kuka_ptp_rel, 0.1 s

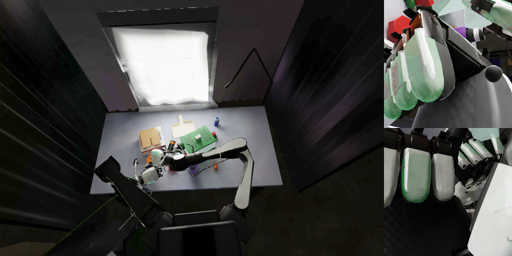R joints -9 -101 51 -56 -42 -47, 342 139 161, -11 -10 -99, -32 -94 13, 34, tips 48 101 70, 48 42 73, 23 73 8, 36 71 -7, 49 71 -22. L joints 92 -57 60 23 -86 117, 326 242 60, 42 -14 -90, 11 -97 20, 19, tips 28 -96 75, 28 -48 77, 18 -73 13, 35 -70 1, 50 -70 -13. Camera -133 8 1280, 51 -2 -86, -9 -100 -2

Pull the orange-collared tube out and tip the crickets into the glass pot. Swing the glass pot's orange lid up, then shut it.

R: PTP_REL {A1 -0.89, A2 1.97, A3 -1.54, A4 -0.51, A5 2.77, A6 -1.58}
R: GRIP(0.0)
L: PTP_REL {A1 -0.50, A2 1.78, A3 -0.61, A4 0.53, A5 0.40, A6 -3.42}
L: GRIP(0.0)
